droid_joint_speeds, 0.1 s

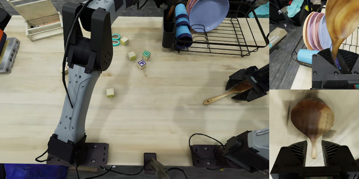R joints -32 110 69 -65 -12 35, 243 -357 18, -12 31 -94, -93 -37 0, 35. L joints -20 147 137 -14 51 25, 581 -118 210, 28 -92 -26, -96 -26 -11, 14. Camera 20 56 526, 41 1 -91, 2 -100 0

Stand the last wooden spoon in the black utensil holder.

[0.00, 0.00, -0.02, 0.02, 0.01, -0.02, 0.73, 0.00, 0.05, -0.01, -0.01, 0.05, 0.05, 1.00]
